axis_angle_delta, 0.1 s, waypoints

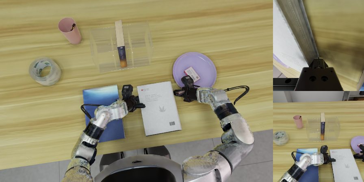R 279 -203 12, 34 49 -80, -24 87 43, 0. L 274 -40 14, 37 -52 -77, 18 86 -49, 0. Camera 117 -4 764, 25 -4 -97, -14 -99 1

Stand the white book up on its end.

right position: 0.3 2.5 2.0; rotation: 0.80 -0.52 0.29 6.8
left position: 0.4 -1.1 1.5; rotation: -0.80 -0.23 -0.55 2.4; gripper: 0.0
